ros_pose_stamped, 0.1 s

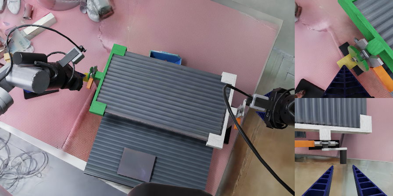R 457 -318 214, 32 30 -90, 95 -14 29, 45. L 510 303 149, 45 -36 -82, -63 -78 0, 0. Camera 137 17 1105, 31 4 -95, 13 -99 0
right_pose: {position: {x: 0.4566, y: -0.3180, z: 0.2140}, orientation: {x: -0.719, y: -0.657, z: -0.225, w: 0.004}}
right_gripper: {position: 0.0448}
left_pose: {position: {x: 0.5102, y: 0.3030, z: 0.1493}, orientation: {x: 0.899, y: -0.316, z: 0.286, w: 0.101}}
left_gripper: {position: 0.0000}

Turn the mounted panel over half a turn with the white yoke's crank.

right_pose: {position: {x: 0.4619, y: -0.3141, z: 0.1968}, orientation: {x: -0.721, y: -0.657, z: -0.223, w: 0.005}}
right_gripper: {position: 0.0440}
left_pose: {position: {x: 0.5101, y: 0.3030, z: 0.1495}, orientation: {x: 0.899, y: -0.316, z: 0.286, w: 0.101}}
